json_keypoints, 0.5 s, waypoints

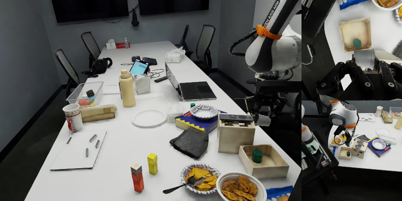R 299 -219 192, -3 7 -100, 82 57 1, 46. Camera 86 540 625, 68 -61 -42, -70 -71 -8
{"arm": {"points": [303.2, -226.9, 311.9, 272.1, -237.3, 191.9, 326.3, -199.8, 192.7]}}

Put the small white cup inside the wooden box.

{"arm": {"points": [254.6, -172.6, 237.2, 244.8, -180.9, 117.1, 263.5, -162.8, 117.2]}}
